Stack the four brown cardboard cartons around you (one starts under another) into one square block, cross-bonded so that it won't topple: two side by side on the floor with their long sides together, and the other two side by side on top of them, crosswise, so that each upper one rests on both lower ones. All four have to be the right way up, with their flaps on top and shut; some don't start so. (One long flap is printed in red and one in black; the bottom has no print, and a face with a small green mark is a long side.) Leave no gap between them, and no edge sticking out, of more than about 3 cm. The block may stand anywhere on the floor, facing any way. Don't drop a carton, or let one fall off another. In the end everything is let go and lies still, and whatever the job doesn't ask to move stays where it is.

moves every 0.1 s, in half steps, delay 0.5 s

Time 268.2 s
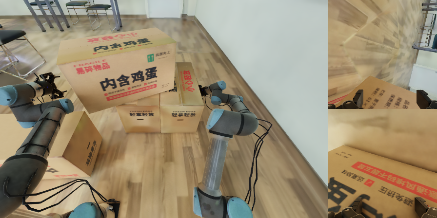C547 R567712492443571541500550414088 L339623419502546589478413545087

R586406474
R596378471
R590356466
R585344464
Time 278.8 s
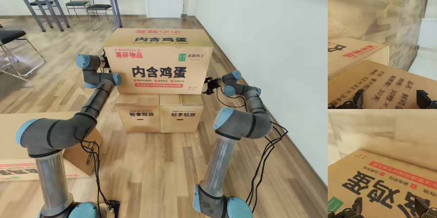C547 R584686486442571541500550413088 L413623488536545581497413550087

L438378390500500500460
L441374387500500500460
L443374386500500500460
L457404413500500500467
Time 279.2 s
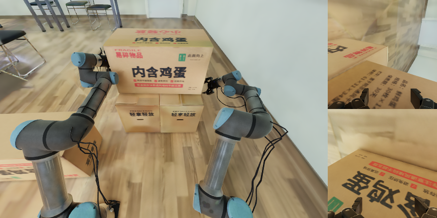C547 R584686486442571541500550413088 L408616482537546581498414550057

L471434440500500500481
L484462465500500500492
L492480482500500500493
L495488491
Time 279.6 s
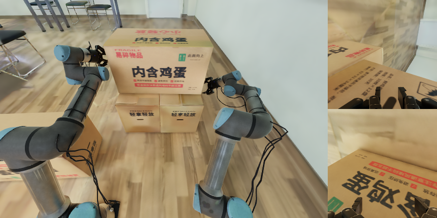C547 R584686486442571541500550413088 L401602469537546581497413550018

L496494495
hold
hold
hold
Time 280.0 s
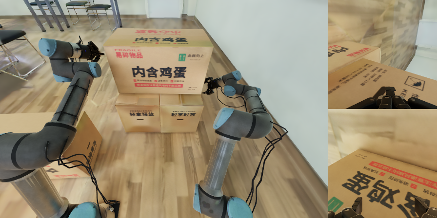C547 R584686486442571541500550413088 L398594462537546581497414550000

L501502504
L501502504
L501502504
L501504504
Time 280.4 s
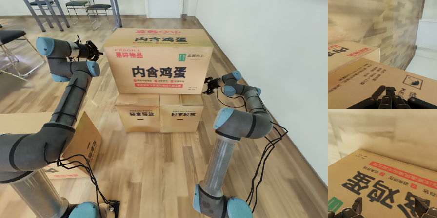C547 R584686486442571541500550413088 L397593461537546581497414550000

L501504504
L501504502
hold
hold
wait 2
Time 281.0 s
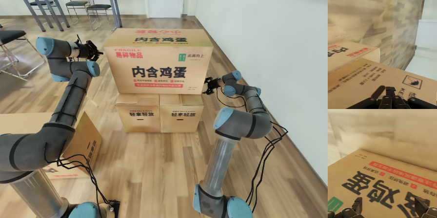C547 R584686486442571541500550413088 L397593461537546581497413550000

R501484497502498499500
R506440492508498497500
R512372481516498492500
R517286462528500488500
R518204436538500482500
R514248442533500484500
R508200413540500480500
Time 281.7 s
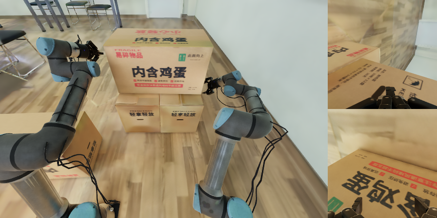C547 R584686486442571541501550413088 L397593462537546581497413550000

R503276429529500486500
R497218393538500480500
R495284413528500484500
R485220367539502478500
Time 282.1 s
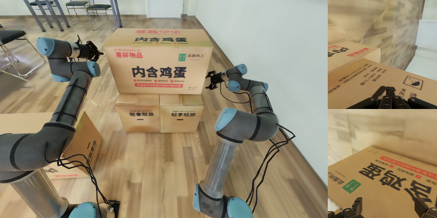C547 R586664482445569547503558419088 L397594462537546581497414550000

R486282393530500483500
R472222340541502477500
R475288373532502482500
R456236318540502475500
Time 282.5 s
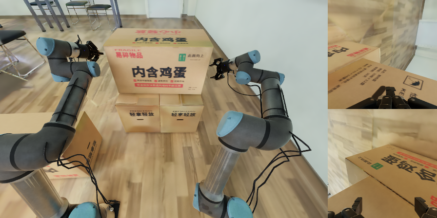C547 R587629471451565558508570429088 L397593461537546581497414550000

R463300356531502481500
R444258303540502475500
R454318344531502481500
R433284295538502476500
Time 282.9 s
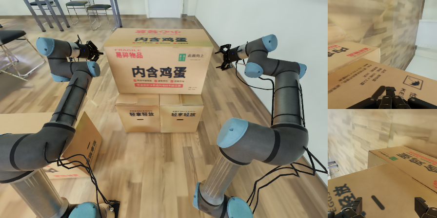C547 R585599456456559568514579440088 L397593461537546581497414550000

R446338339529502481500
R424316296536502475500
R441364343527502480500
R422350307532502476500
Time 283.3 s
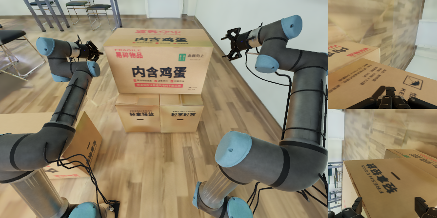C547 R579571436462552576521585452088 L397593461537546581497414550000

R410352286536502475500
R426384325529502479500
R421392322529502479500
R428412341524502483500
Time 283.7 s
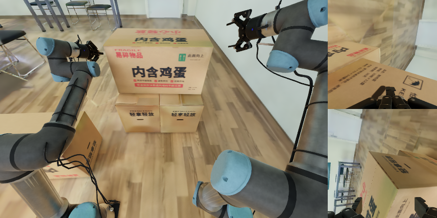C547 R573552417466545582528589463088 L397593461537546581497414550000

R440432371520502485500
R458454409513502489500
R472472444508500493500
R486486471
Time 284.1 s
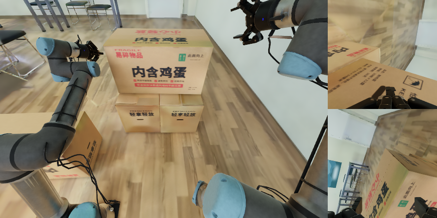C547 R563533392471536589537590476088 L397593461537546581497414550000

R493494487
R498496494
R499498496
hold
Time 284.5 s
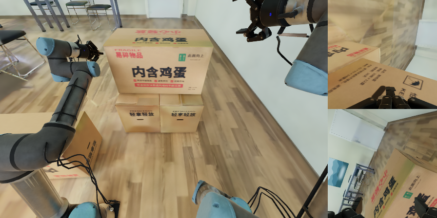C547 R556525377473531591542589482088 L397593461537546581497414550000

R501504504
R503518520498500494500
R506540547495498487500
R506572576491496480500
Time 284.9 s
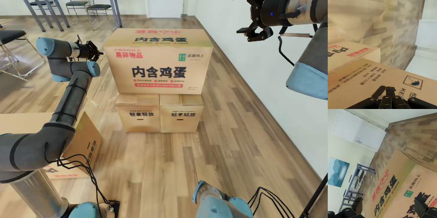C547 R555525376474530592542589483088 L397593461537546581497414550000

R498604609488494470500
R483636633486492460500
R458666652483490451500
R428694663483486440500
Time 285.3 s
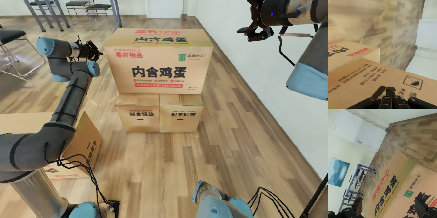C547 R555525376474530592544588483088 L397593461537546581497414550000

R433658629485488452500
R404674625487486445500
R376690618488484441500
R394654590490486453500
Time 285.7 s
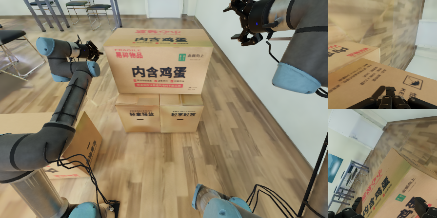C547 R555538389476538589555581480088 L397593461537546581497414550000

R364674584491482444500
R338688569493480437500
R365652549495484449500
R341666536495482443500
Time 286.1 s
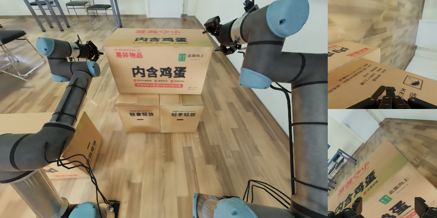C547 R545558406481548585573565479088 L397593461537546581497414550000

R326672516498480439500
R310678501499478437500
R347642494499482449500
R351634480502484451500
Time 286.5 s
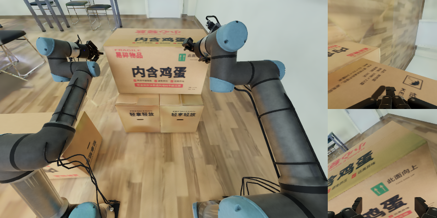C547 R529579416487555582588545483088 L397593461537546581497414550000

R367618470502484457500
R380604466503486461500
R405584470504488469500
R435558476503492478500
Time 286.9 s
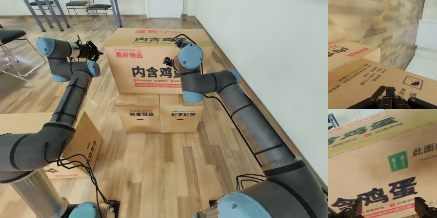C547 R509598418494558581597523491088 L397593461537546581497414550000

R461536486502496487500
R478522493500498494500
R488514496
R493510498
